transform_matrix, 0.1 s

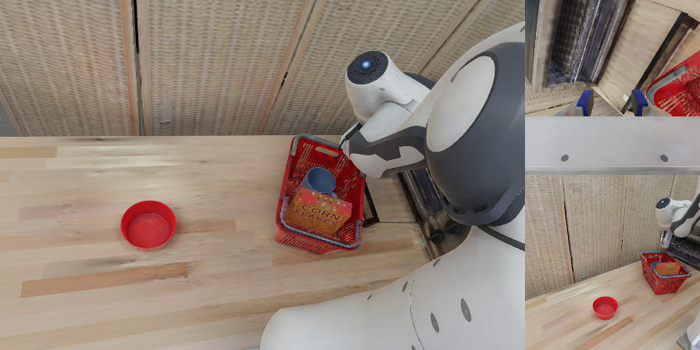R 450 -284 231, 13 -62 -77, -38 69 -62, 48. Camera -16 245 806, 51 -29 -81, -17 -96 24
matrix: -0.917 -0.377 0.131 0.450 -0.372 0.688 -0.624 -0.284 0.145 -0.620 -0.771 0.231; gripper: 0.048

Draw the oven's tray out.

matrix: -0.945 -0.304 0.120 0.469 -0.298 0.651 -0.698 -0.307 0.134 -0.695 -0.706 0.232
